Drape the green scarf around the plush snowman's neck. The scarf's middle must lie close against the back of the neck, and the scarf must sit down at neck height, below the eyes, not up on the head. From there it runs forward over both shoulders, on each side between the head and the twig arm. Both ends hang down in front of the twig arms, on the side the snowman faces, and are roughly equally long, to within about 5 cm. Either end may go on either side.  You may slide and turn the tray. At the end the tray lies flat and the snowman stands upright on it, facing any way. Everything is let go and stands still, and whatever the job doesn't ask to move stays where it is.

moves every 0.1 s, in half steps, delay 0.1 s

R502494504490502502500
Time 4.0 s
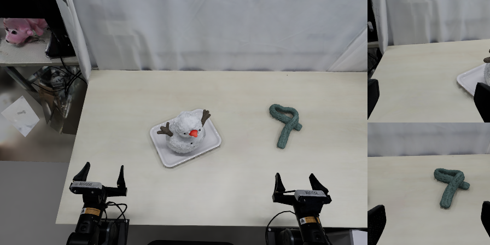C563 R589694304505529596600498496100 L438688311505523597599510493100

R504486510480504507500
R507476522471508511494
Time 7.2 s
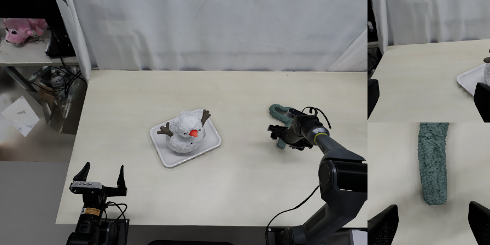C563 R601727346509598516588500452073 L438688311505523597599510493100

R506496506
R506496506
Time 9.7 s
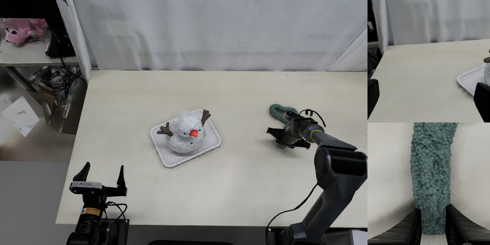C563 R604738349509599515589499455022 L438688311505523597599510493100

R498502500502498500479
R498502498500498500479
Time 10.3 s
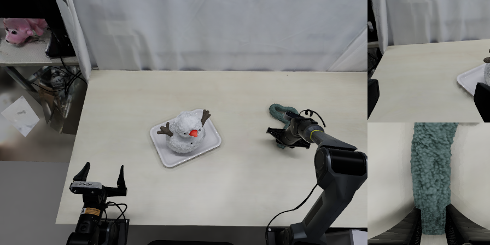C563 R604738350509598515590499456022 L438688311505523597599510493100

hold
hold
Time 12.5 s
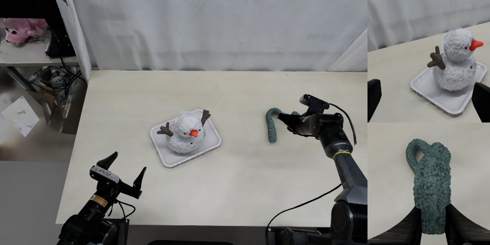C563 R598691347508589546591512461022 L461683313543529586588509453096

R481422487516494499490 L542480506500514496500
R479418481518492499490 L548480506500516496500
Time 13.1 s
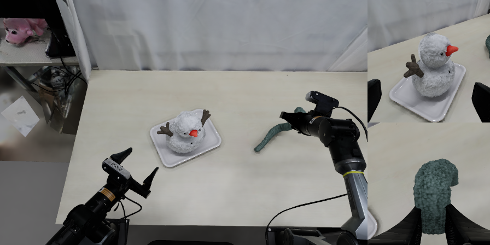C563 R593676343505583556594515468022 L472680313554531578580508441096

R470412467520486497490 L568482505498520498500
R477426475518490497490 L552482504500514496500
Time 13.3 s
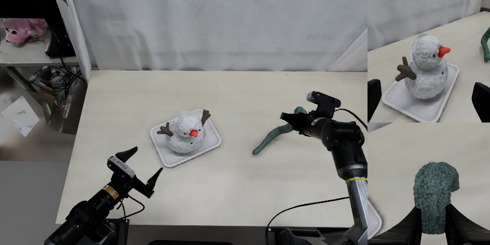C563 R591670340503580560595516473021 L477680313559532574576508436096

R477428473516488497490 L560486503500516496494
R474426467518486497490 L572488503498518498494
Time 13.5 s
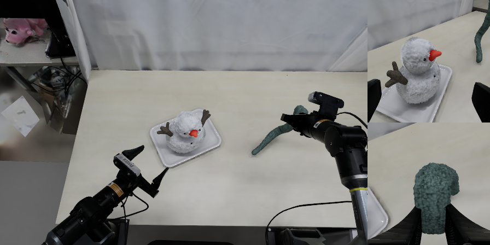C563 R589666338502578562596517476021 L481679314562532571573507433093

R468416459520482495490 L586488504496522498500
R474432469516486497490 L562488505498516498500
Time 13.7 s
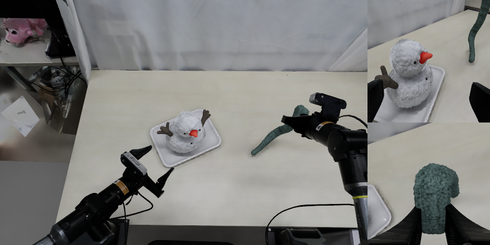C563 R587660335500575566597516481021 L487679314566534567569507428090

R470434467516484495490 L566494503498514498500
R464432464516480495490 L576500502498518498500
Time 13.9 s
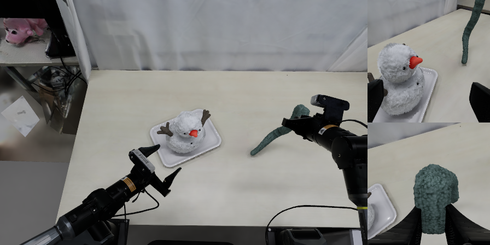C563 R585656333498573568598516485021 L492679314568535564566507426090

R458422458520476493490 L590502500498520498500
R454418456522472493490 L592506500498520498495
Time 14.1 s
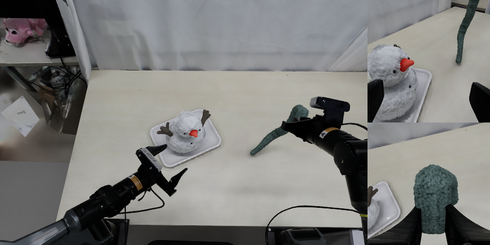C563 R581651330495571571599515493021 L498680314571537560562506422090

R452420454522470493490 L592510498498518498495
R454428458520472495490 L582512498498516496500
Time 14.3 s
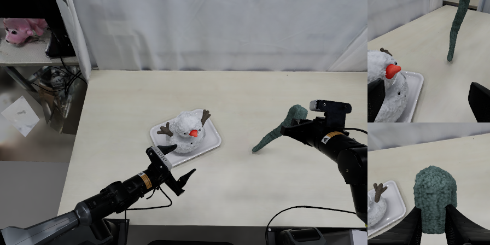C563 R577646326490567574599513502021 L506683314574538556558506419086

R454428456520470495490 L582518496498516498500
R452428454522468495490 L584520496496514496500
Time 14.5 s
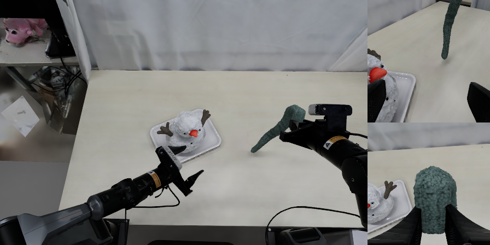C563 R573641323485564575599511510021 L511685314576539552555505417086

R458434458520472495490 L576520494498512498500
R458436456520472497490 L574526494498512498500
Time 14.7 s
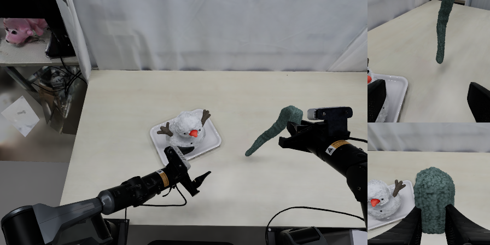C563 R569637320479560577598509520021 L518688314577541549552504414086

R462440456518472497490 L572528495498512498500
R464442458518472497490 L568528495498510498500
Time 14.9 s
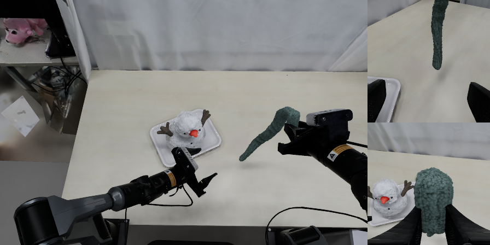C563 R566633317474558577596507528021 L523691314578542546549504413086

R477456471514482497490 L546514494498508496500
R481462475512484499490 L538512494500506496495
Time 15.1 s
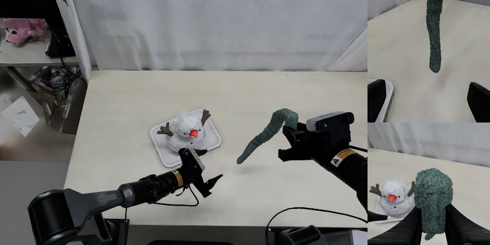C563 R563630314468555577594505535021 L527694313579543544547504412086

R485464477510486500490 L536514494500504496495
R487464477510488500490 L536516494500506496500
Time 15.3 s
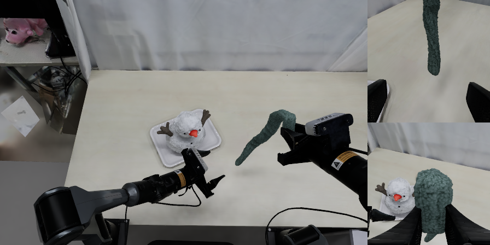C563 R561629313466555577592504539021 L529695313580543543546503411081

R487466479510488500490 L532512494
R489470481510490502490 L528508497
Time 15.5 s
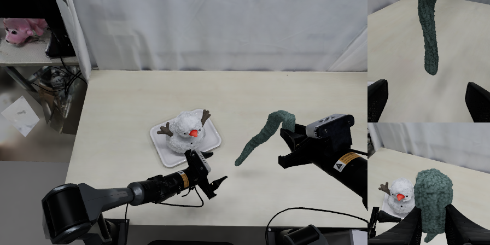C563 R560627312463554576591503542021 L531697313580543542546503411081

R493472482510492502490 L526504495500504498500
R491472482508492502490 L524504497
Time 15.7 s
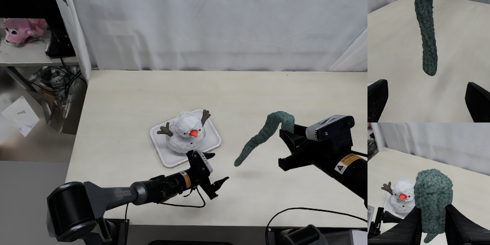C563 R560626311462553576590502543021 L532698313580543542545503411081

R491472484508492502490 L522506497
R491472484508492502490 L522508495
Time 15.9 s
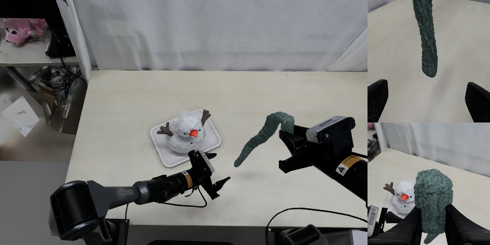C563 R559625310461552576589501545021 L533699313580543541544503410081

R495476486508494502490 L520502495
R497478488506496502490 L516498497
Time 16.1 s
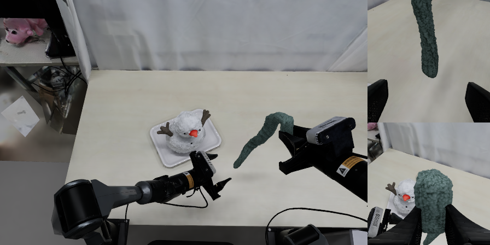C563 R558625310459552576588501547021 L534700312580544541544503410081

R500480490506498502490 L512494499
R500482492 L510494500
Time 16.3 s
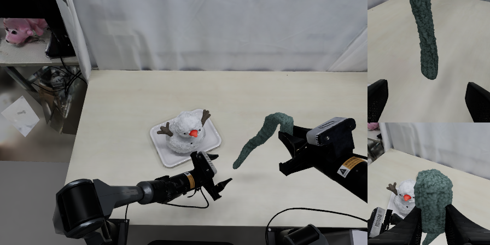C563 R558625309459551575588501548021 L535700312580544541544503410081

R502482494 L508494498
R504482496 L508494498
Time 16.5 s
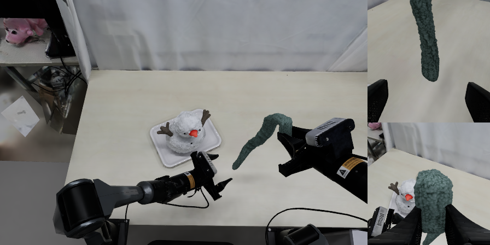C563 R557624309458551575587500549021 L535700312580543541544503410081

R504486496 L506494498
R502492498 L504496500
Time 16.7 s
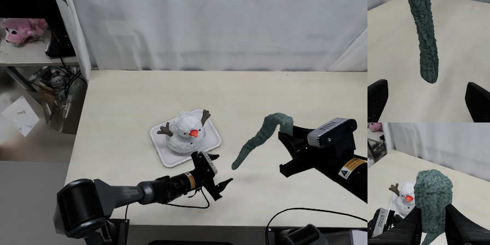C563 R558623308458550576587500549021 L535700312581542541544503410081

R502496500
hold
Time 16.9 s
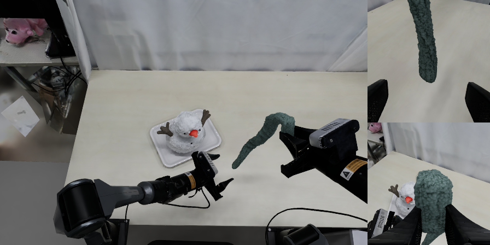C563 R558623308458549576588500548021 L536699312581542541544503410081

hold
hold
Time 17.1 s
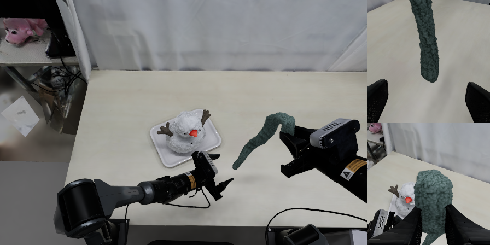C563 R558622308458549576588500548021 L536699312581542541544503410081

hold
hold
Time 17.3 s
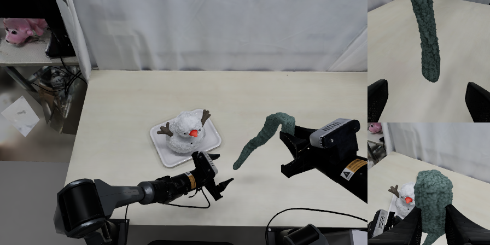C563 R558622308458549576588500548021 L536699312581542541544503410081

hold
L525510511498502500493
L545518518498502500493
L541518518
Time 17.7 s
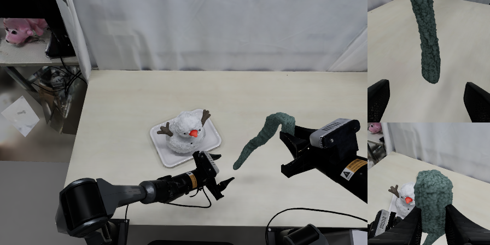C563 R558622308458549576588500548021 L539701314581542540544502410075

L537518516500502500490
L533518514500502498491
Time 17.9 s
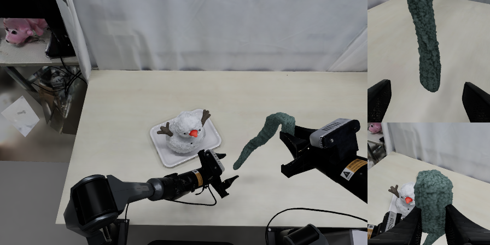C563 R558622308458549576588500548021 L542703315581543540543502410070

L531518513500502498495
L525514511
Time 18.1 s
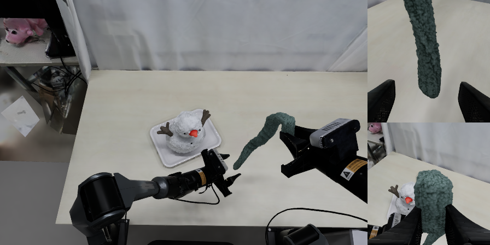C563 R558622308458549576588500548021 L545704316581542540543502410066

L520510509
L518508509
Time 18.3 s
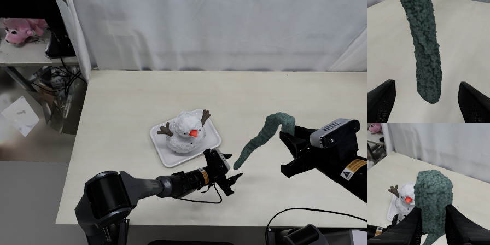C563 R558622308458549576588500548021 L547706317582542540543502410065

L516508507
L514508505
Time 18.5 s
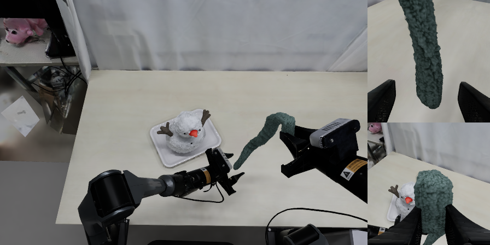C563 R558622308458549576588500548021 L548706317582542540543502410066

L514508505
L512506505
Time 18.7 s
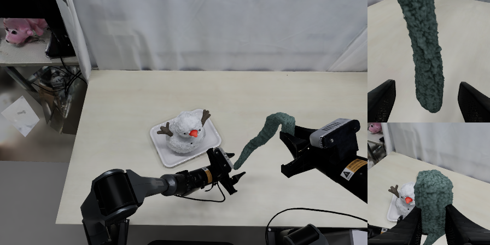C563 R558622308458549576588500548021 L549707318582542540543502410065

L508502502498502500460
L504500500498502500460
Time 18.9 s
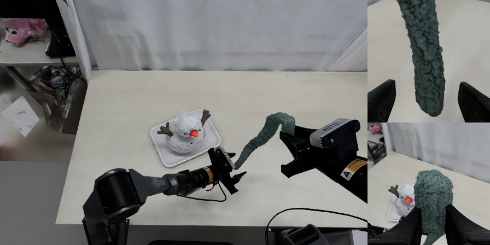C563 R558622308458549576588500548021 L550708318582542539543502410051

L502500500498502500460
L498502500500500502469
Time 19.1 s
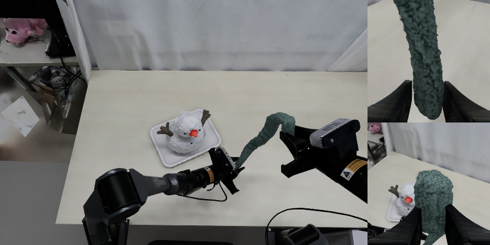C563 R558622308458549576588500548021 L551707318582542539542501409019

L498502502500500502482
L498502502500500502484
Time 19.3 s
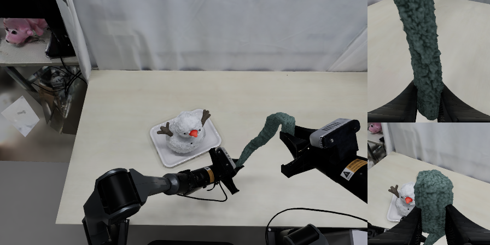C563 R558622308458549576588500548021 L551707318582542539542501409017

L498502502500500502484
L498502502500500500484
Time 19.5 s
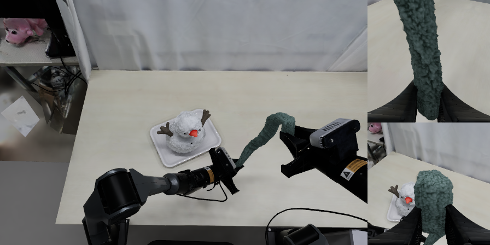C563 R558622308458549576588500548021 L551707318582542539542501409017

hold
hold
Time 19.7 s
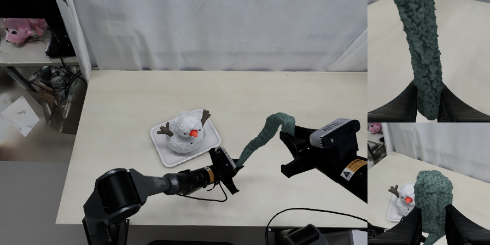C563 R558622308458549576588500548021 L551707318582542538542501409017

hold
hold
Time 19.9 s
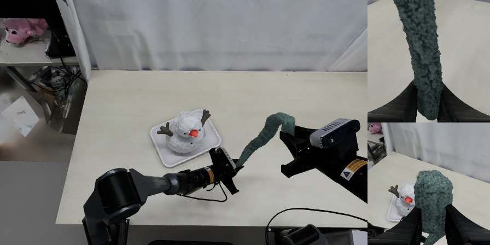C563 R558622308458549576588500548021 L551707318582542538542501409017

hold
hold
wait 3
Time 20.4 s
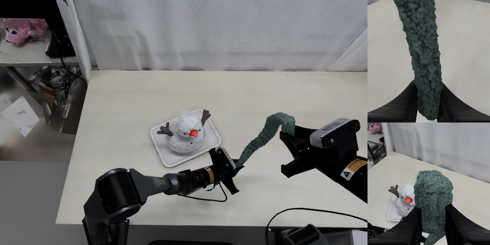C563 R558622308458549576588500548021 L551707318582542538542501409016

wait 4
R498512504498500498490 L486474503502500504490
R496522508496500496490 L474446505506498508490
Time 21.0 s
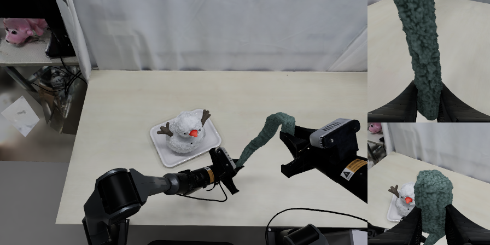C563 R558622308458549576588500548021 L551707318582542538542501409016

R496522508 L476450505504498508490
R496530510494500496490 L470440503506500508490
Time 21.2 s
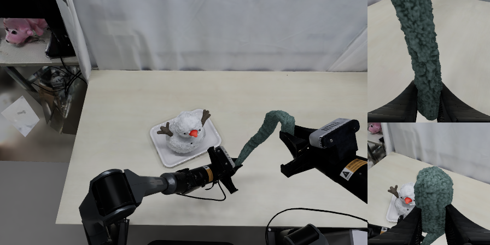C563 R558623309458549576588499548021 L548703318581544539542504409016

R495536514494500496490 L462432506506498508490
R495540516494500494490 L454420508506496510490
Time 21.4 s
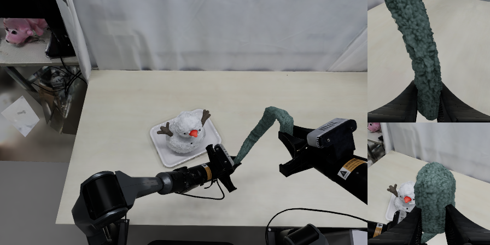C563 R558625309459550576588499548021 L546699319580545540543505410016

R493540518494500494490 L446420507506496510490
R493540518494500494490 L440426505504496510490
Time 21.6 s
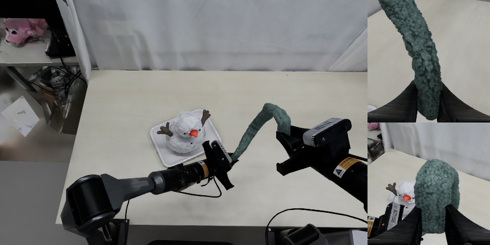C563 R557627311459551576588499548021 L542693320578546542543508410016

R493540520494500494490 L438426505504494510490
R495532516494500494490 L456446502502496508490
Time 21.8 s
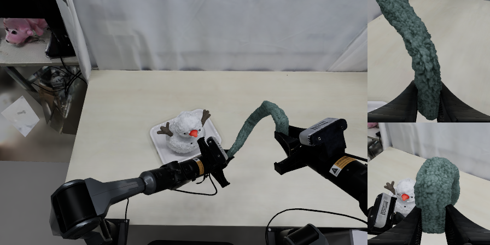C563 R557629312460552576588498548021 L537687320576548543544510411016

R493534520494500494490 L452452500502496508490
R491536524492500492490 L442448501500494508490
